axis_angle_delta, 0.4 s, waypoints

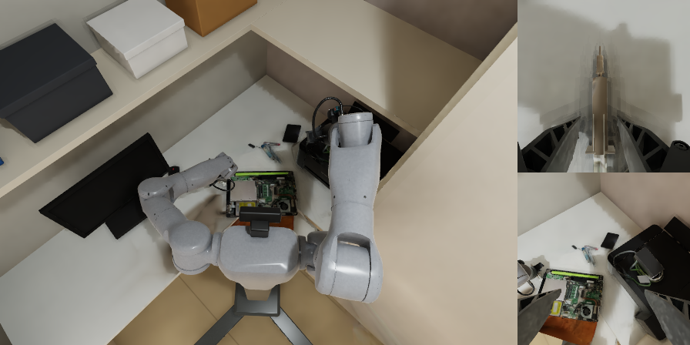R 354 -189 544, 56 10 -82, 18 -98 0, 82. L 444 223 12, 21 28 -94, 80 -60 0, 36. Camera -196 -3 1317, 47 2 -88, 4 -100 0

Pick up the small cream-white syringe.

left position: -0.3 0.0 0.2; rotation: -0.99 0.05 -0.13 0.4; gripper: 0.0
